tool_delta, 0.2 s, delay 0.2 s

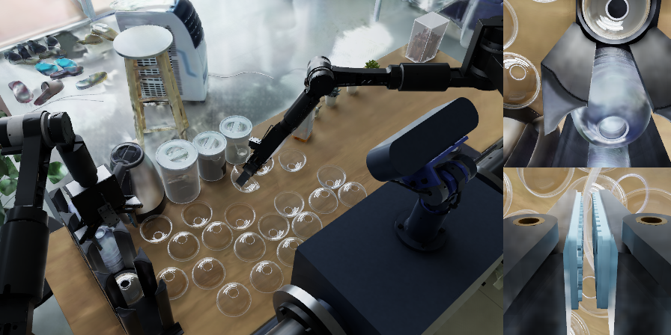R -22 900 769, -53 84 -13, 42 39 82, 4. L -309 847 553, 4 100 4, -77 5 -63, 83. Camera 1114, 0 74 67, 100 0 0

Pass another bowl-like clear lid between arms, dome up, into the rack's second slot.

R507478498514504509499 L502478487513502486502
